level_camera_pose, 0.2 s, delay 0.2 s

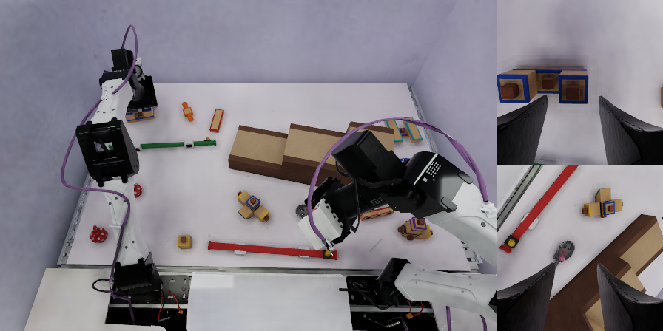R 131 596 236, -60 80 -4, -57 -39 72, 45. L -376 776 697, -13 82 56, 98 1 22, 55. Camera 836, -2 86 51, 100 2 0
R533649309440580496443461572045 L406694424487582556598501522055

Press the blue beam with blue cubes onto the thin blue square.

R533649309440580496443461572046 L406697427487581557598501522054
